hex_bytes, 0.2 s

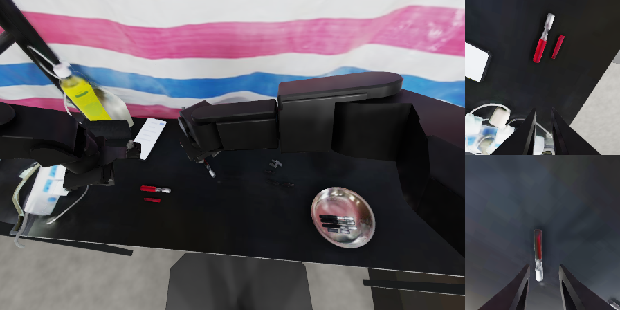R -74 511 287, 0 100 2, 85 -1 53, 32. L -281 435 186, 0 100 0, 24 0 -97, 17. Base. Camera 556, 0 87 50, 100 0 0

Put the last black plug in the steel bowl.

8147FC87A8077F4809ABB800800800800800800D40800800800
